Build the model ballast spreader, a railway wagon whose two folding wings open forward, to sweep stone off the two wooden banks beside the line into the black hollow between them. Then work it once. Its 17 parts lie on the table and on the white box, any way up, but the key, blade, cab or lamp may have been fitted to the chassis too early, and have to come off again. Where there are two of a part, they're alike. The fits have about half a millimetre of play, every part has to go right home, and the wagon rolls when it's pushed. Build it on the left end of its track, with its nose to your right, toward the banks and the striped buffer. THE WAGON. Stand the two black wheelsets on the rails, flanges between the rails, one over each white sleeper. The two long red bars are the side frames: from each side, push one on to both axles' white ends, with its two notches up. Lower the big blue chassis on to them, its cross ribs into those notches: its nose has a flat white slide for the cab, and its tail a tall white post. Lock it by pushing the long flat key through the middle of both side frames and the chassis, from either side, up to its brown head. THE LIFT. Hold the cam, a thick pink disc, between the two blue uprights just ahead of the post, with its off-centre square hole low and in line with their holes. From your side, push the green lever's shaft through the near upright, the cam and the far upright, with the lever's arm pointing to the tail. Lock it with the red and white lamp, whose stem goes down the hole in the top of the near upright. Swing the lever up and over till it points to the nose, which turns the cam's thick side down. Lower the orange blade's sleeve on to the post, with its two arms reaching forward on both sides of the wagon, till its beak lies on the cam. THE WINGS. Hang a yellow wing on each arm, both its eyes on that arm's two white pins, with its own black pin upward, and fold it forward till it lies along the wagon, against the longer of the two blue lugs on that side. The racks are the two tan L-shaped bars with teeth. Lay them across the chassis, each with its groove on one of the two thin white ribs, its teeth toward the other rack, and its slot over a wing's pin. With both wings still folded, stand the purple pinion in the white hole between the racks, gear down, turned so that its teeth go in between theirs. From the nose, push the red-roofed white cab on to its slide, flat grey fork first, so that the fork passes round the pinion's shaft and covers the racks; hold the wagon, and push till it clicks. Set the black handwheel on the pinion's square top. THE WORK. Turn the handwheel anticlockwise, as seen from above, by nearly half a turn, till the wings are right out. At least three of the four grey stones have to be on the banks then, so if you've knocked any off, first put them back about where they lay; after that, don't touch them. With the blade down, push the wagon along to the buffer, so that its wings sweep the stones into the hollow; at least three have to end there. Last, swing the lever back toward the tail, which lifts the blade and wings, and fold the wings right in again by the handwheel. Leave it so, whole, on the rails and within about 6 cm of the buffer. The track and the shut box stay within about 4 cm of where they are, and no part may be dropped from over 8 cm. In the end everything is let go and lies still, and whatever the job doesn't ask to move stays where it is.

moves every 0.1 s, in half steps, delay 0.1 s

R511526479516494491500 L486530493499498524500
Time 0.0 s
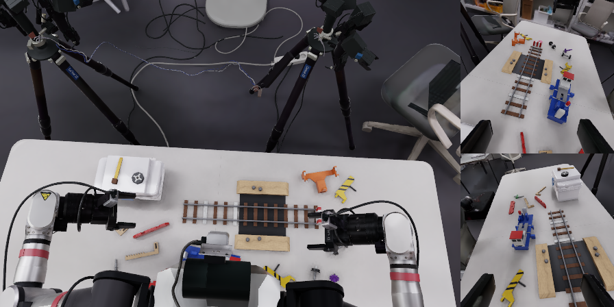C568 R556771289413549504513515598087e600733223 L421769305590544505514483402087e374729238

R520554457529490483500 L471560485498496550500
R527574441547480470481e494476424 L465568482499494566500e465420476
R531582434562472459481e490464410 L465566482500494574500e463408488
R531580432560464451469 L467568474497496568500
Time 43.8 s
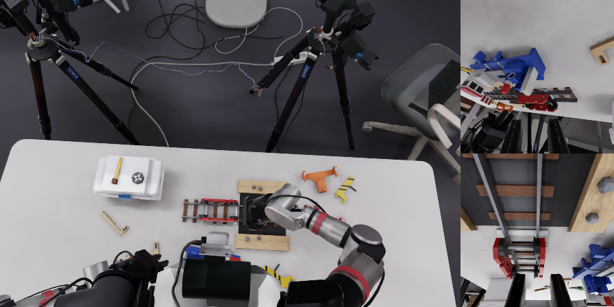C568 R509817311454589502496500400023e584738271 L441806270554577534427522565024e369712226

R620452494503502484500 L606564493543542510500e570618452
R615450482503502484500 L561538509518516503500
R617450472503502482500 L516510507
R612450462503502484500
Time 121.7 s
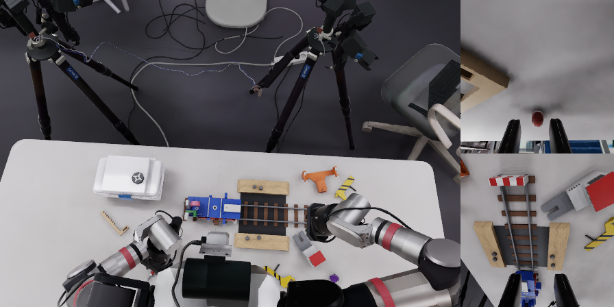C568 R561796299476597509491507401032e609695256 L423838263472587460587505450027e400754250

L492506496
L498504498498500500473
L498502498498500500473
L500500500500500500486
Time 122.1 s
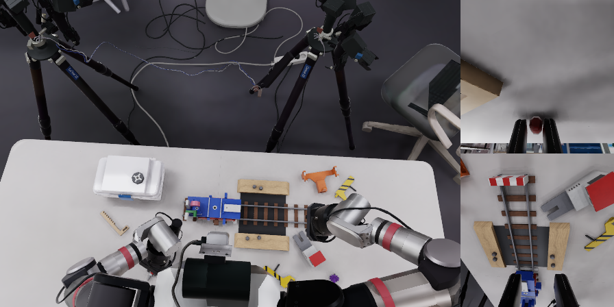C568 R561796299476597509491507401032e609695256 L422839263471587459587505450013e399753251

L500500500500500500489
L500500500500500500489
L500500500500500500489
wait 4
L500490500
L500480498
L500466498
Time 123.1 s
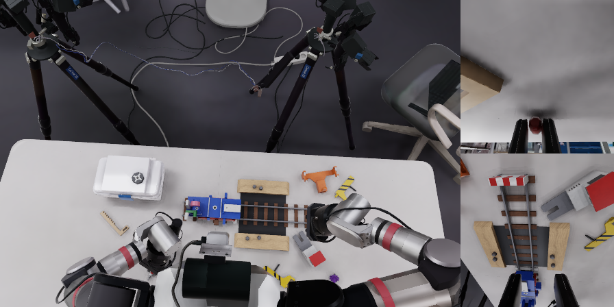C568 R561796299476597509491507401032e609695256 L423838263471587459586505450012e398753251

L500458498
L521458527514500495490e475478523
L541460554528500491490e478476533
L556452579547500484490
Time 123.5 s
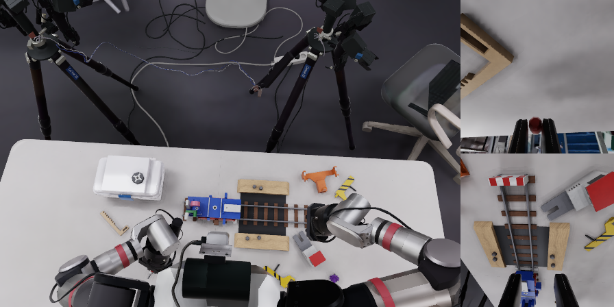C568 R561796299476597509491507401032e609695256 L426830266474590465587507451012e394750252

L565448589563498479490
L564448583567498473490
L562450575567498471490e471480471
L558450571567496471490e474484461
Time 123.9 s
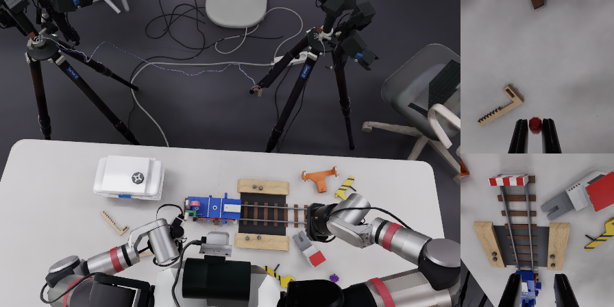C568 R561796299476597509491507401032e609695256 L439819285490599509590513458012e389746250

L557452567567498469490
L556454569564498467490
L558454569562498467490
L564452577560498467490
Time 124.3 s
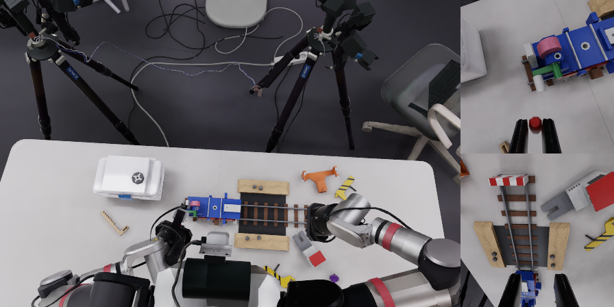C568 R561796299476597509491507401032e609695256 L451808302512581557594510466012e387745241

L568454581556500467490
L547496562539500476490
L528540537523500487490
L509534516510500496490
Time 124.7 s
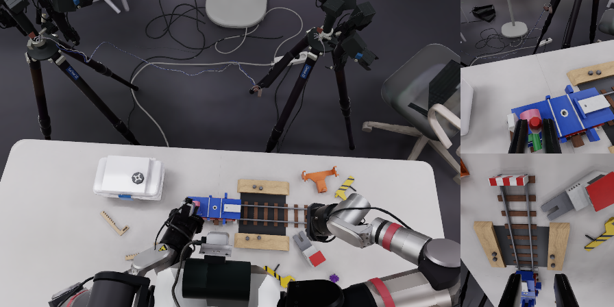C568 R561796299476597509491507401032e609695256 L463803316526552581595502468012e393751234

L500512502
hold
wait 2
L500504500
L498508500
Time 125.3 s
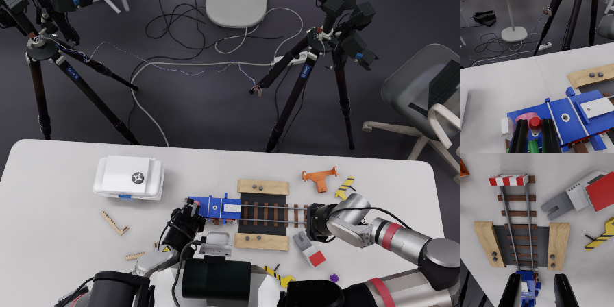C568 R561796299476597509491507401032e609695256 L464806317527550582595502468012e396753233

L498510500
L500510500
L502508500
L500508500
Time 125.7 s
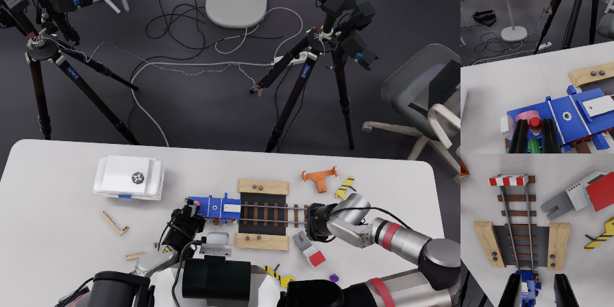C568 R561796299476597509491507401032e609695256 L464808317527550582595502468012e397753232

L500506500
L500504500
hold
hold
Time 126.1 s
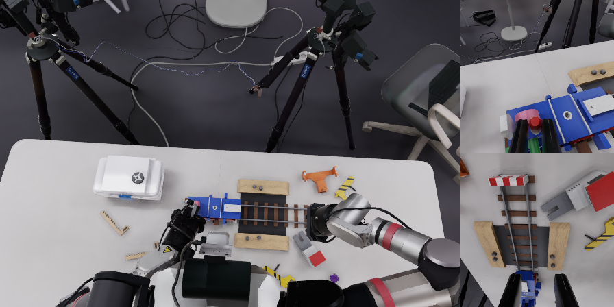C568 R561796299476597509491507401032e609695256 L464809317527550582595502468012e397753232

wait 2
L500506500
L500512500
L500512500
L502510500
L502510500
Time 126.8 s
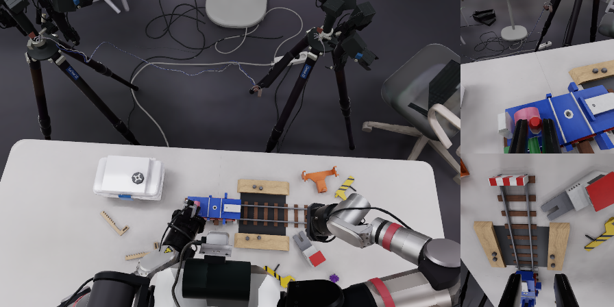C568 R561796299476597509491507401032e609695256 L464811317526550582595502468012e398754232

L500508500
L500506500
L500506500
hold
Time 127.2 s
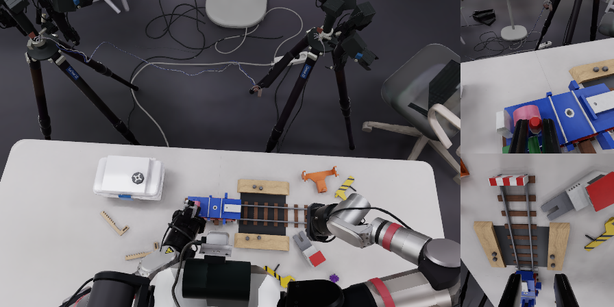C568 R561796299476597509491507401032e609695257 L464813317527550582595502468012e399754232

hold
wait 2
R465510516498500496500 L500500500500500502517
R429520532498500494500 L500500500500500502517
R398524549500496492504 L498494490500500500514
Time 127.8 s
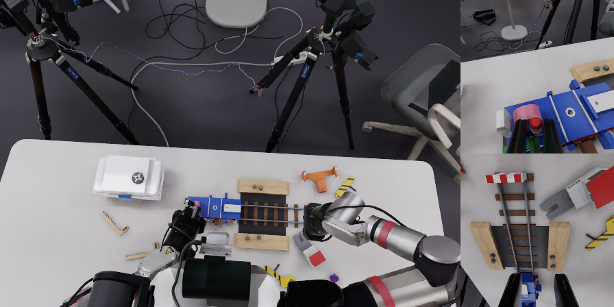C568 R556798300478597507491505401032e607699261 L464813317526550582595502468020e399754231

R391528554497498488500 L495488482
R380524552497498488507 L491484470
R380522548497498486505 L488478463
R376518540495496486506e384568578 L483484473478494503500
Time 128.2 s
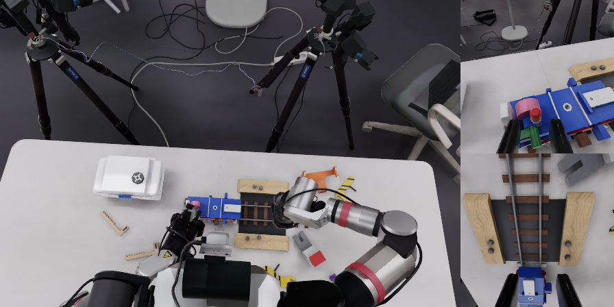C568 R533804311487599504492503400037e593715277 L463810313526550583595502469028e397753230

R427508522498498492500e430538542 L485494487474494503500
R425504520498500494500 L490488497464492504500
R401514527497500488500 L482496491444486509496
R369518527498498490500 L488486497440484509500
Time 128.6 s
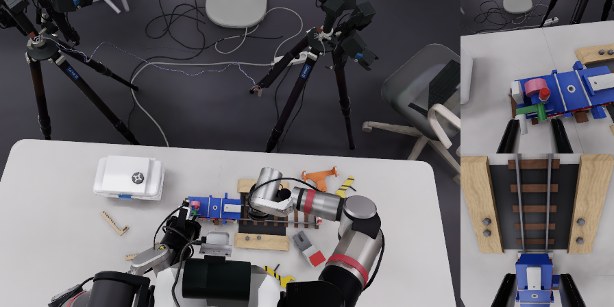C568 R514807316495600501493501400041e574725288 L458810309518571568597498476028e393750235

R419548516498500490500 L484486499442482511500
R462572508 L484486499443480513500
R494550502e468510500 L490506506460486510500
R498514498e490492506 L497528514476492507500
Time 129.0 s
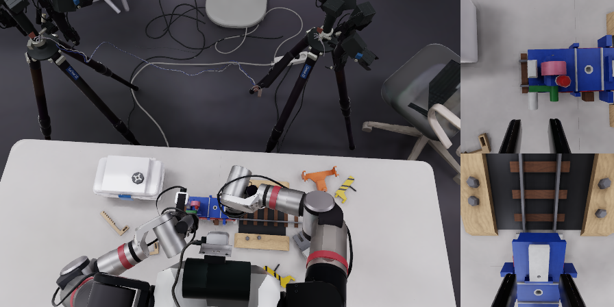C568 R499817319499600500494500400041e554731293 L455809307504594533600499491025e397752252

R502498506 L496526506486496505500
R504498504 L500504506
R502498504 L500498500
hold
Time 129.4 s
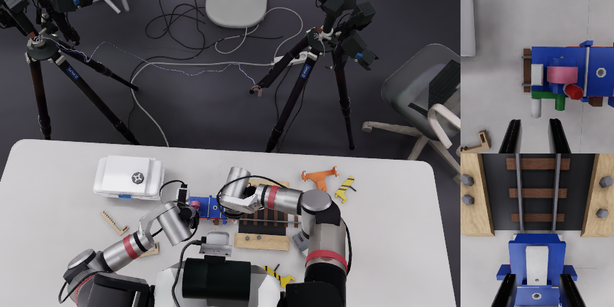C568 R499818319499600500494500400041e553730293 L454813309501597526600500494025e400753257

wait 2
R502520500 L500520506
R502542500 L501540512
R500544496 L500540508
R498534496 L500530506
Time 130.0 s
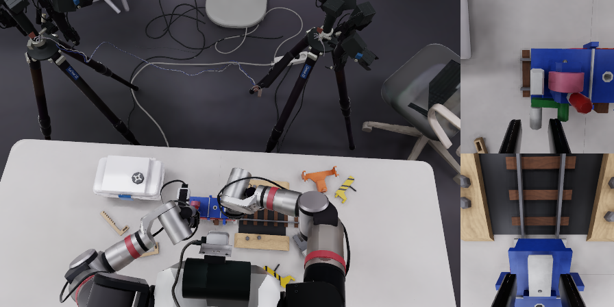C568 R499822319500600500493500400041e552732293 L454818310501597526600500494025e401753257

R498520498 L500518504
R498510496 L500510502
R498504498500498500479 L502504502502500500484
R498502496500498500479 L502502502502500500484
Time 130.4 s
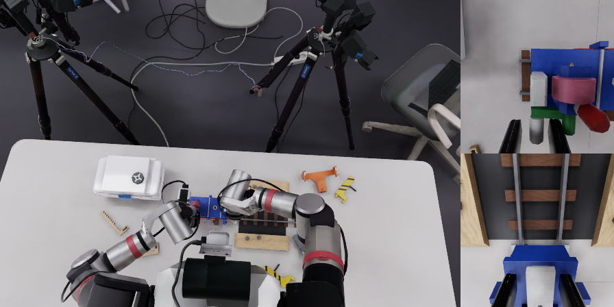C568 R499826319500600500493500400037e550734292 L454821311501597526600501494021e402754257

R498502498500500500488 L502502500500500500492
R498502498500500500494 L500502500500500500495
R498500498500500500494
R498500498500500500494
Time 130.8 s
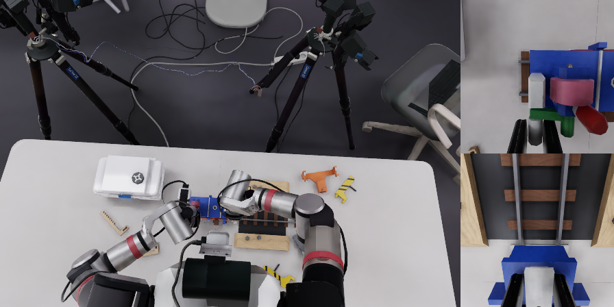C568 R499826319500600500493500400028e550734292 L454821311501597526600501494014e402754257

R498502498500500500504 L500500500500500500504
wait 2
R498500500500500500490
R500500500500500500504 L500496500
R500500498 L500490500
R498500498 L500482498
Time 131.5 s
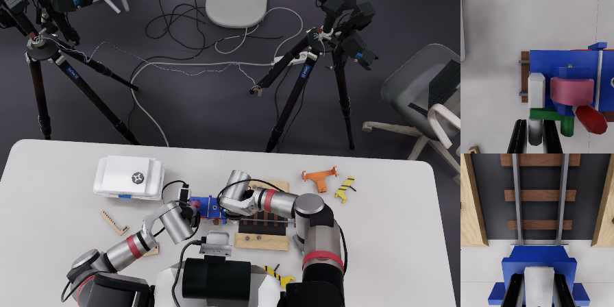C568 R499826319500600500493500400028e550734292 L454821311501597526600501494014e402754257

R498500500 L504478500
R500500500 L508478500
L510478500
L514480499
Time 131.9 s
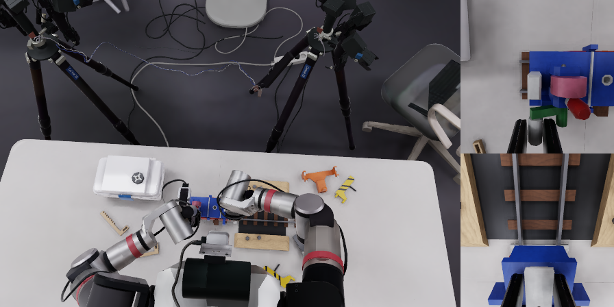C568 R499826319500600500493500400028e550734292 L455817311501597526600501494014e402754258

L516482499
L520484499
R500500500500500500490 L522486499
R500500500500500500504 L524490499
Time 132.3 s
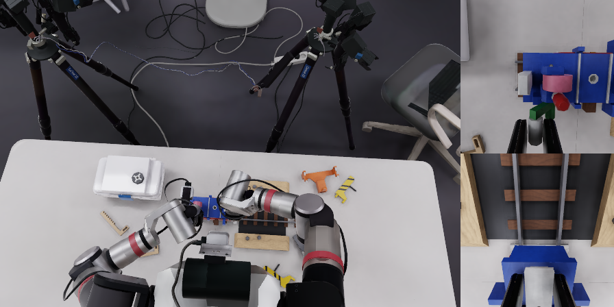C568 R499826319500600500493500400028e550734292 L458813311501597526600501494014e404754259

L526494497
L526498497
L522500499
L522504499
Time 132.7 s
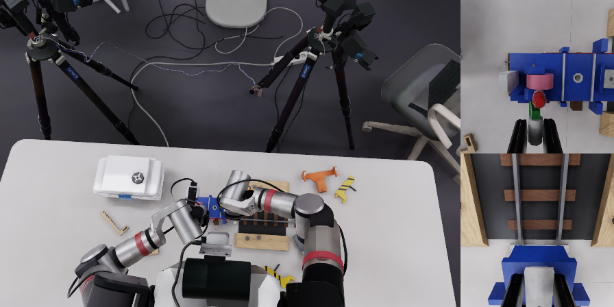C568 R499826319500600500493500400028e550734292 L463812310501597526600500494014e408755261

L522508499
L520512499e511500513
L518514499e509498514
L514516499
